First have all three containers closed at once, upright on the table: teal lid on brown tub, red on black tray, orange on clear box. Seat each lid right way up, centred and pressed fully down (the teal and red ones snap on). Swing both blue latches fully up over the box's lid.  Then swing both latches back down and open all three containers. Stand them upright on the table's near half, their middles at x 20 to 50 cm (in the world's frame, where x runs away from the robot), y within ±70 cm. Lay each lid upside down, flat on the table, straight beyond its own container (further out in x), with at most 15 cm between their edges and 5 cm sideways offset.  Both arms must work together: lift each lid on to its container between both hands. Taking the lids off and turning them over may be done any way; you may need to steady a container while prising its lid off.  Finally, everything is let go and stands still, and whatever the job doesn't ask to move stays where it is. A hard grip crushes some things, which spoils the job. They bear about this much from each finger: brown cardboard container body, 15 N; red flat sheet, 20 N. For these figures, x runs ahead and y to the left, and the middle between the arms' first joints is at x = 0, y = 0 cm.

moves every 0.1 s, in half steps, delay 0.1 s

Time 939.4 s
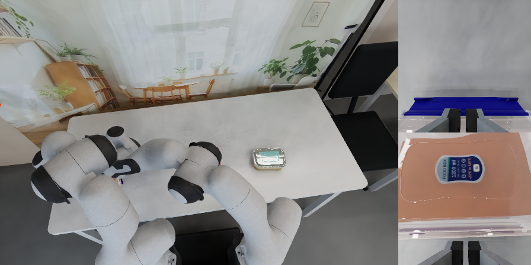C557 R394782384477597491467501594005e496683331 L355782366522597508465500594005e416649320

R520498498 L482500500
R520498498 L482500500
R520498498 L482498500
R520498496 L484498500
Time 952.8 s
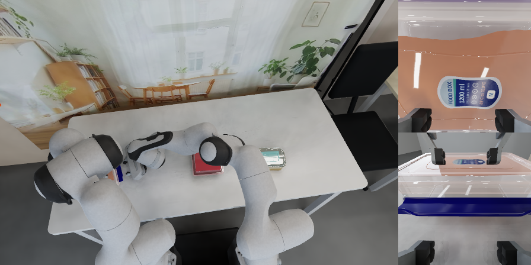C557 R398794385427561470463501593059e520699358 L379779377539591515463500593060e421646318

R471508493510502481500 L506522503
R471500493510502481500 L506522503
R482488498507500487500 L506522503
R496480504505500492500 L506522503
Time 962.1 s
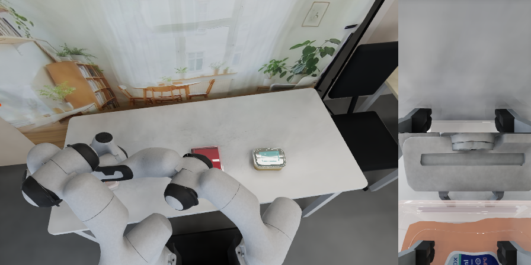C557 R368780373458589483463500593059e490700330 L353797370558578523463500593060e396668323

R502526504503500494500 L520490502501500490500
R502526504503500494500 L518486500506500478500
R502526504503500494500 L520484502511500467500
R502526504503500494500 L514482501514500461500
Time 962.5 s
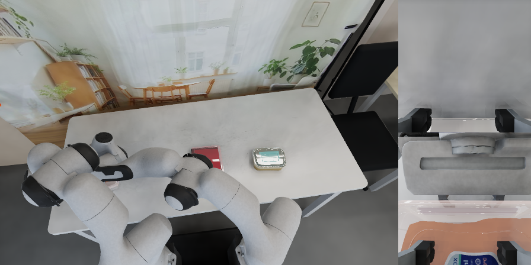C557 R368780373458589483463500593059e490700330 L355797370559577524463500593060e397668323

R502526504503500494500 L512478501516500455500
R502526504503500494500 L512474501517502453500
R502526504503500494500 L510476501511502465500
R501526506503500494500 L508476503508504477500
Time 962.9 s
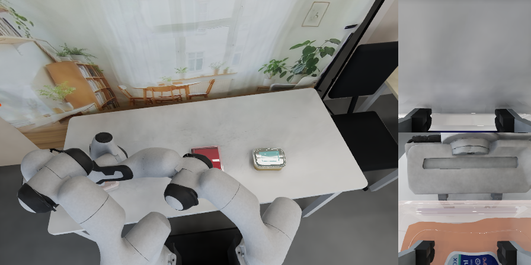C557 R368780373458589483463500593059e490700330 L356797370570565529462499592060e391673321

R501526506503500494500 L508476503504504484500
R501526506503500494500 L508478505503504490500
R501526506503500494500 L508478505501504492500
R501526506503500494500 L508478503501504492500
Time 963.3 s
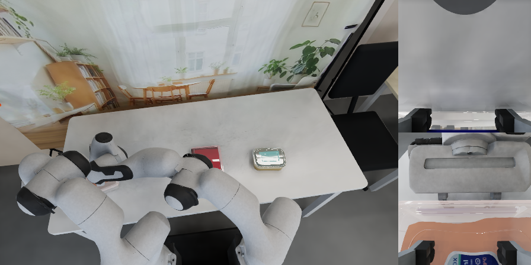C557 R368780373458589483463500593059e490700330 L356797370575559531462500593060e388675320

R502528504503500494500 L508478503501502492500
R504528504503500494500 L506482501501502494500
R504530502503500492500 L508486499
R504532502503500492500 L508488497
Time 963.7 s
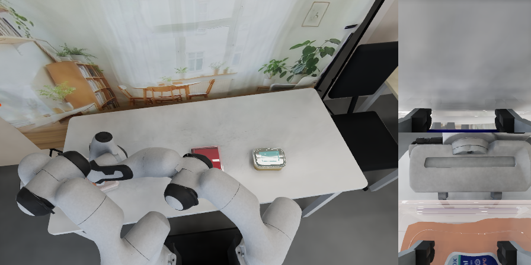C557 R367779373458589483463500593059e490700330 L356795371576557531463499593060e388676320

R504532500503500492500 L508488497
R504532500503500492500 L508490497
R504532500503500492500 L508490497
R504532500503500492500 L503488494
R504532500503500492500 L497486492
R504532500503500492500 L491484491
R504534500503500492500 L487484489
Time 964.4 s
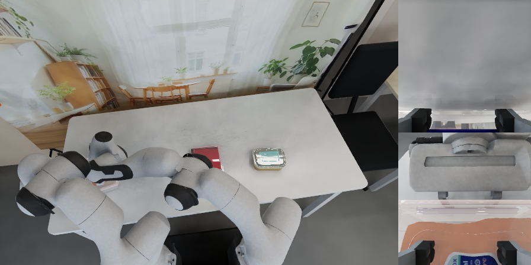C557 R367779374458589483463500593059e490700330 L355795371576556531463499593060e388676320

R504536500503500492500 L483482486
R506538501503500492500 L479482484
R508538501503500492500 L476482482
R508540501501500492500 L476482482
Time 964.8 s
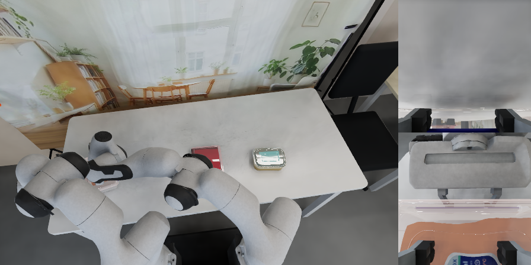C557 R367778374458589484463499593059e490700330 L354793370577555532462498593060e387676319

R508540501501500492500 L478484482494502499500
R508540501501500492500 L481490484494504501500
R508540499503500492500 L489496487492504501500
R506536501503500492500 L491504487489504505500
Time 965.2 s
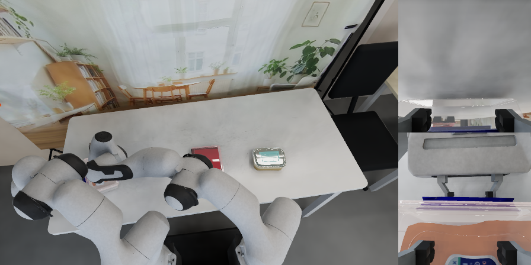C557 R367779374458589483463500593059e490701330 L350790369577554533462497593060e386676318

R504526500503500494500e494522495 L485514485489502509500
R504526500503500494500 L483518484487500511500
R504526500503500494500 L483518484489500509500
R504526500503500494500 L485518485489500509500
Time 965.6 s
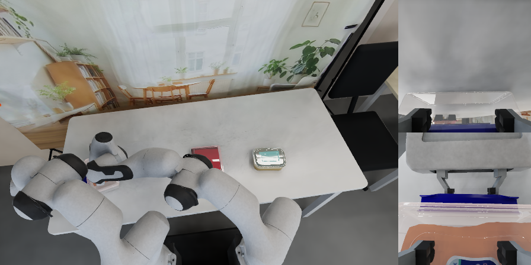C557 R367780373458589483463500593059e490701330 L350789369578554532463497593060e386676318

R504526500503500494500 L487518485489500509500
R504526500503500494500 L487520487489500509500
R504526500503500494500 L487520487489500509500
R504526500503500494500 L489518489489500509500
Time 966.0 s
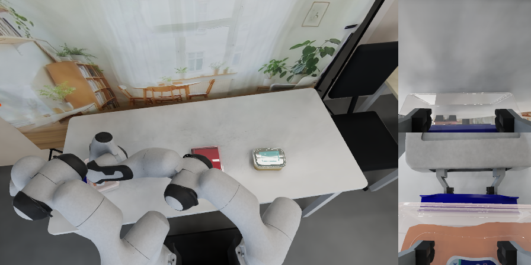C557 R367780373458589483463500593059e490701330 L350789368578554532464498593060e386676317

R504526500503500494500 L493514493491500505500
R504526500503500494500 L498510498496500504500
R504526500503500494500 L502508502
R504526500503500494500 L504506502
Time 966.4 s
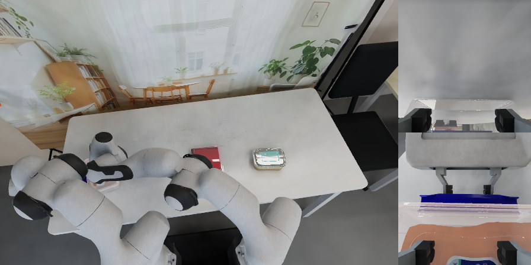C557 R367780373458589483463500593059e490701330 L348791367576558530463500593060e386676318

R504526500503500494500 L504504500
R504526500503500494500
R504526500503500494500
R504526500503500494500
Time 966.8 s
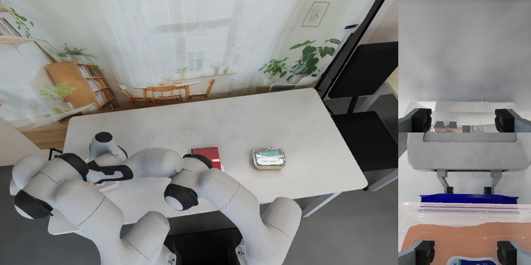C557 R367780373458589483463500593059e490701330 L348792367576559529464501593060e387676318

R504526500503500494500
R504526500503500494500
R504526500503500494500
R504526500503500494500 L506504505497500506500
R504526500503500494500 L509510507497502512500
R504526500503500494500 L513516509494502518500
R504526500503500494500 L519514512492504519500
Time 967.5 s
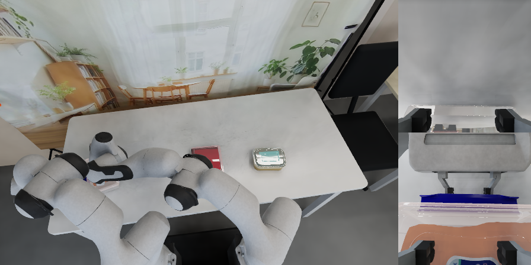C557 R367780373458589483463500593059e490701330 L348793367574560529463501593060e387676319

R504526500503500494500 L523504510492504519500
R504526500503500494500 L525492508494504520500
R504526500503500494500 L518478502497502514500
R504526500503500494500 L511466495497500508500
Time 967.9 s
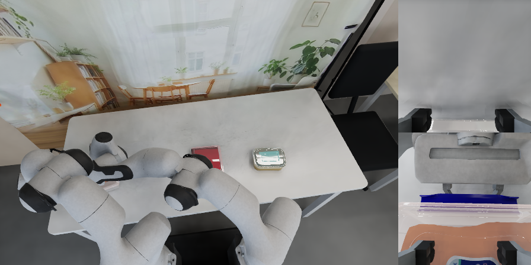C557 R367780373458589483463500593059e490701330 L350797370568569525465501594060e390674322

R504526500503500494500 L505462490
R504526500503500494500 L499462488
R504526500503500494500 L501462490
R504526500503500494500 L505462492
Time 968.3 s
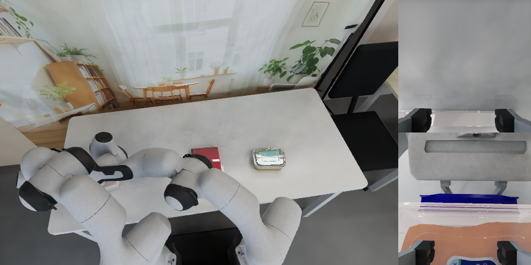C557 R367780373458589483463500593059e490701330 L350794370567570525465500594060e392671322

R504526500503500494500 L511460495
R504526500503500494500 L512460497
R504526500503500494500 L516460498
R504526500503500494500 L520460498
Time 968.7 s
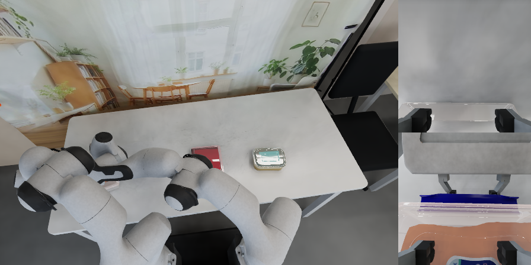C557 R367780373458589483463500593059e490701330 L350790370566571526464500593060e393669321

R504526500503500494500 L524462500
R504526500503500494500 L528464501
R504526500503500494500 L526470500
R504526500503500494500 L520476498
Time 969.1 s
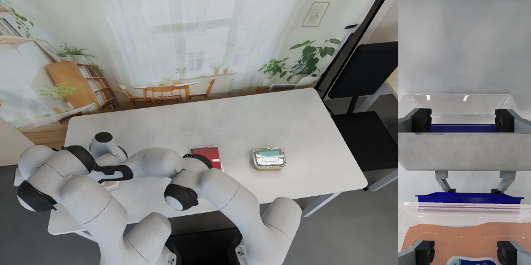C557 R367780373458589483463500593059e490701330 L352787370566571525464500593060e395666320

R504526500503500494500 L515480495
R504526500503500494500 L511484495
R504526500503500494500 L509486495
R504526500503500494500 L506488497
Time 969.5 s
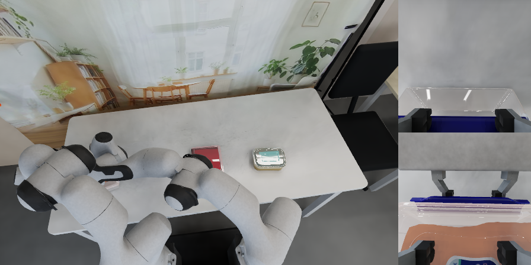C557 R367780373458589483463500593059e490701330 L353786370566571525464500593060e396665320

R504526500503500494500 L504492498
R504526500503500494500 L502496500
R504526500503500494500
R504526500503500494500
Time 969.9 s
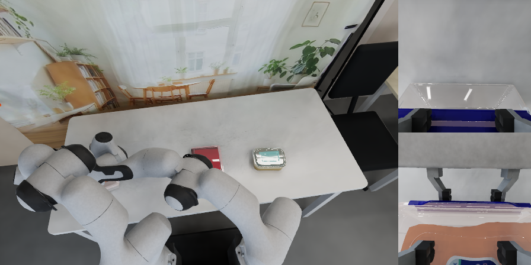C557 R367780373458589483463500593059e490701330 L354784370566571525465501594060e397664319

R504526500503500494500
R504510504503500494500 L498502500
R505496507503502494500
R507478509503502494500 L496502500
R511462513503504494500 L494502499
R538460522502504496500 L492504499
R565458530500502500500 L488504499
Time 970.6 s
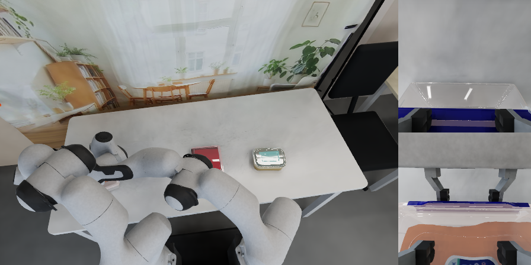C557 R368779374458589484464500593059e490700330 L354784370567570525465501594060e397664319

R574462529 L488504499
R588468528498500504500 L486504501
R596472523495498508500 L486506501
R591476515495496510500 L486506501
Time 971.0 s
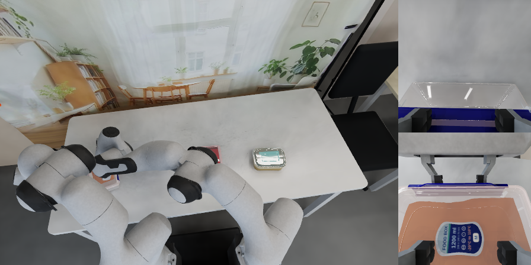C557 R376777380457589485466500594059e495692334 L354784369567570524465501594060e397664319

R599478516495496510500 L484506500
R601478516495496510500 L484506500
R595478513497496510500 L484506502
R580490508494496516500 L484506502
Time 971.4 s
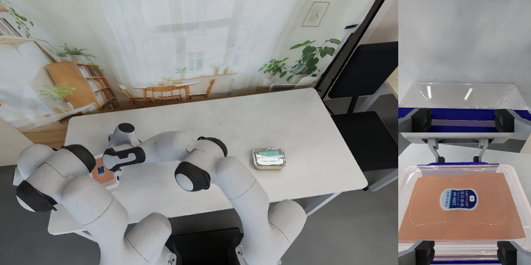C557 R388778385453586483466501594059e502684340 L353784369567570524465501594060e397664319

R564502500494496520500 L486508503
R545504494494496518500 L486508501
R529510493494498520500 L486510501
R515512493496498520500 L486510501
